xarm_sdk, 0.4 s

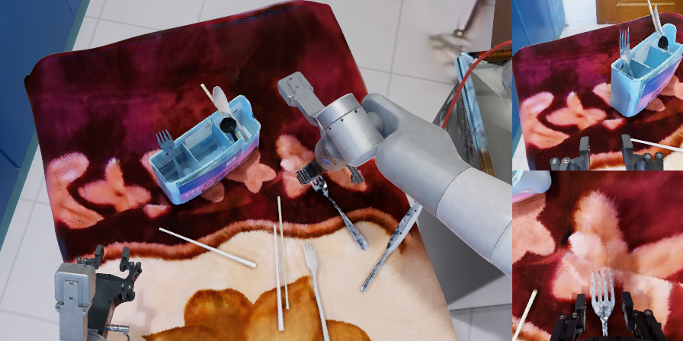R 538 -111 49, 16 6 -99, 37 -93 0, 35. L 418 232 174, 87 -24 -43, -26 -96 0, 31. Camera 177 63 1097, 34 -6 -94, -18 -98 0
right.set_servo_cartesian([538.1, -110.5, 49.0, -180.0, -9.9, 22.0])
right.set_gripper_position(427)
left.set_servo_cartesian([417.9, 232.3, 173.8, 179.6, -64.8, -15.0])
left.set_gripper_position(373)

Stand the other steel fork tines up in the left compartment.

right.set_servo_cartesian([538.6, -110.8, 23.6, -180.0, -9.9, 21.9])
right.set_gripper_position(421)
left.set_servo_cartesian([417.9, 232.5, 173.8, 179.7, -64.7, -15.1])
left.set_gripper_position(383)
